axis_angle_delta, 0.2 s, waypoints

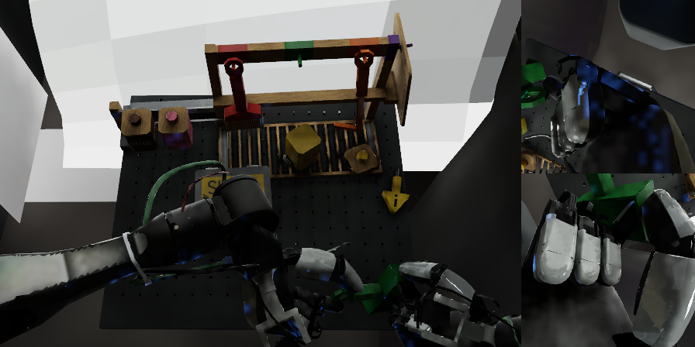R 322 -206 136, 95 5 -31, 31 -31 90, 2, tips 52 92 70, 52 65 74, 28 80 14, 41 79 -2, 54 79 -14. L 293 -116 135, 27 -86 -43, -32 34 -88, 39, tips 39 -107 75, 39 -41 77, 23 -73 15, 37 -72 0, 53 -72 -12. Camera 147 -12 851, 43 0 -90, -4 -100 -2

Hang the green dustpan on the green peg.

right position: 1.1 0.2 -0.1; rotation: 0.78 0.31 -0.54 3.5; gripper: 0.0; thumb: 0.0 0.0 0.0; index: 0.0 0.0 0.0; middle: 0.0 0.0 0.0
left position: -0.8 5.1 0.2; rotation: 0.12 -0.75 -0.65 4.6; gripper: 4.5; thumb: 0.0 0.1 0.0; index: 0.0 -0.1 0.0; little: 0.0 0.0 0.0
